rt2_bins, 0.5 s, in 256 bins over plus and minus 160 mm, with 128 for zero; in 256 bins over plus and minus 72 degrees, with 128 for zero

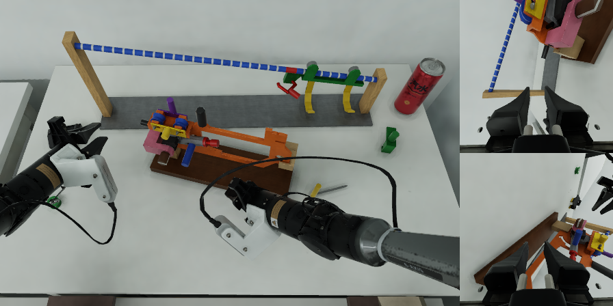R 258 -11 83, 51 57 -64, 26 60 75, 26. L 361 267 148, 87 -32 -37, -43 -15 -89, 25. Camera -4 -7 705, 50 2 -87, 1 -100 -1

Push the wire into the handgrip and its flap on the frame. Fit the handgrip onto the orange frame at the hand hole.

0 111 95 113 96 137 128 177 142 177 107 85 156 174 181
